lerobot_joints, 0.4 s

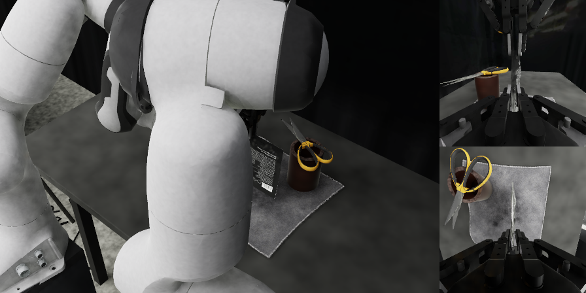R joints 7 2 22 -133 2 136 73, 449 10 206, 1 5 -100, -100 0 -1, 11. L joints -29 36 35 -139 -103 76 122, 446 54 127, 18 -98 -5, -98 -18 0, 7. Camera -252 -496 941, 56 48 -68, 65 -76 0
{"right_j1.pos": 7.1, "right_j2.pos": 2.1, "right_j3.pos": 22.2, "right_j4.pos": -132.6, "right_j5.pos": 1.8, "right_j6.pos": 135.9, "right_j7.pos": 72.9, "right_grip.pos": 13, "left_j1.pos": -29.2, "left_j2.pos": 35.7, "left_j3.pos": 34.7, "left_j4.pos": -139.3, "left_j5.pos": -103.3, "left_j6.pos": 75.8, "left_j7.pos": 121.7, "left_grip.pos": 9}

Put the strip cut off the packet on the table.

{"right_j1.pos": 7.0, "right_j2.pos": 1.3, "right_j3.pos": 22.2, "right_j4.pos": -132.5, "right_j5.pos": 2.2, "right_j6.pos": 135.0, "right_j7.pos": 72.6, "right_grip.pos": 0, "left_j1.pos": -29.3, "left_j2.pos": 35.7, "left_j3.pos": 34.7, "left_j4.pos": -139.3, "left_j5.pos": -103.3, "left_j6.pos": 75.9, "left_j7.pos": 121.7, "left_grip.pos": 0}
